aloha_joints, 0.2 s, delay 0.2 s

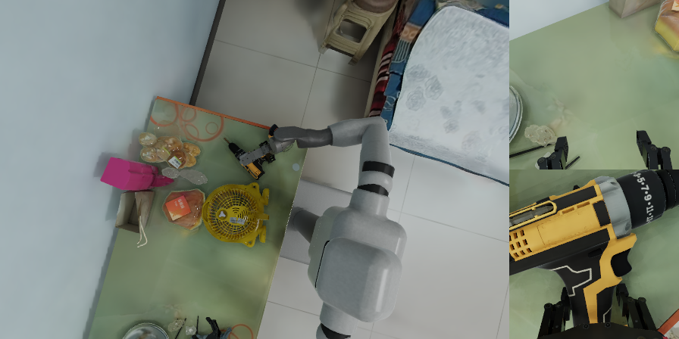R joints -9 41 -12 -113 -23 68 60, 318 -267 32, 19 13 -97, 67 -74 3, 49. L joints 29 31 -45 -112 -12 37 -59, 368 433 194, 76 -29 -57, -38 -92 -4, 72. Camera 315 -116 1396, 2 -6 -100, -96 -27 0
[0.501, 0.549, -0.784, -1.959, -0.205, 0.642, -1.021, 1.00, -0.157, 0.715, -0.203, -1.973, -0.395, 1.190, 1.054, 0.67]

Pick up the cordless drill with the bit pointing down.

[0.501, 0.549, -0.784, -1.959, -0.205, 0.642, -1.021, 1.00, -0.385, 0.594, 0.103, -2.117, -0.299, 1.019, 0.994, 0.08]
